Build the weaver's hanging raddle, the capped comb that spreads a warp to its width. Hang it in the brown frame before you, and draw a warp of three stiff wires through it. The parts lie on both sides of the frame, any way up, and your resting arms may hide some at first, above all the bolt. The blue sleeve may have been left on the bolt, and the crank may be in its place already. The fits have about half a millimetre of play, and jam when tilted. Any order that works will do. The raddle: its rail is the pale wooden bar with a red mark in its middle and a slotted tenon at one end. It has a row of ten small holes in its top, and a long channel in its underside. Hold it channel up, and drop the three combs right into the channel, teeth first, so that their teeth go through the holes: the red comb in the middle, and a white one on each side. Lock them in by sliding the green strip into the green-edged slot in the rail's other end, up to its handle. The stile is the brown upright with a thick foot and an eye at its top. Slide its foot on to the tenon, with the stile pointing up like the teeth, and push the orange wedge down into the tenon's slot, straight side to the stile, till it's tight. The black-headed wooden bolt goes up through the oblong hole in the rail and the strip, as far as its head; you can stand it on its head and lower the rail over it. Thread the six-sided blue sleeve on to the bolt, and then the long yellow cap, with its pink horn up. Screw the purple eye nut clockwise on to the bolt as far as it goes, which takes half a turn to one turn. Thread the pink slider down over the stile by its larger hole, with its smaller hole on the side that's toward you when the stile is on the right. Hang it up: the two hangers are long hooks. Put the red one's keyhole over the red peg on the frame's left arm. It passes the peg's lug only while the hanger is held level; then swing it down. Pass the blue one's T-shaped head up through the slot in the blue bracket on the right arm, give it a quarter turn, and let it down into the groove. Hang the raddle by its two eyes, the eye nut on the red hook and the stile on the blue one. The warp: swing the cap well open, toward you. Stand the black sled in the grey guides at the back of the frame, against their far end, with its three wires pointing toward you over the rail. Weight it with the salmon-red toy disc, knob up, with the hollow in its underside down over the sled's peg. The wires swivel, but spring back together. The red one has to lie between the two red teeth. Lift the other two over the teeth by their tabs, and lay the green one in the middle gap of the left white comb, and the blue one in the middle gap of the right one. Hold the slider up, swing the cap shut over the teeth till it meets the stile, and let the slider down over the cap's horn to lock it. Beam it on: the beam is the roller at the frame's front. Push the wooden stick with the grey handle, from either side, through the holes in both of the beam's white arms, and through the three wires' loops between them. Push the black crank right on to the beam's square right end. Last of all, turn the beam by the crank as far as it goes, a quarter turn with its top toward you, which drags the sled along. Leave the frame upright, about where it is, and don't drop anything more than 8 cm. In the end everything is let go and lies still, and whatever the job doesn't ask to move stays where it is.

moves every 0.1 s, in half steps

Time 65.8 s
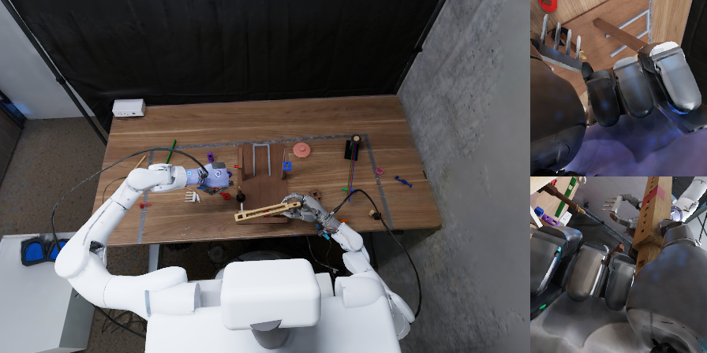C560 R516774380403498475525499403026e594761288 L456774402490595529586494551049e376715314

R504502508500478500490 L542454464485510487490
R500502506500488500490 L523472481490506494490
R500502504 L525478479490506494490
L538470468482510491490
L546458464483512489490e516510533
